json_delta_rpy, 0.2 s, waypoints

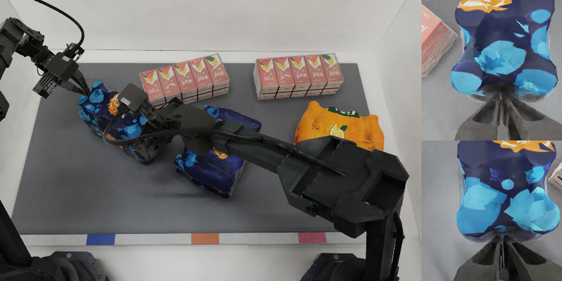R 345 131 149, 28 42 -87, 84 -54 1, 0. L 466 313 147, -15 -50 -85, -82 55 -18, 0. Camera 5 -2 852, 42 -1 -91, 0 -100 1

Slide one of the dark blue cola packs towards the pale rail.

{"right": {"position": {"x": -12.3, "y": 18.9, "z": 8.3}, "rotation": {"roll": 2.0, "pitch": -0.9, "yaw": 4.6}}, "left": {"position": {"x": -37.3, "y": -21.2, "z": 0.9}, "rotation": {"roll": 1.1, "pitch": 5.3, "yaw": 0.4}}}
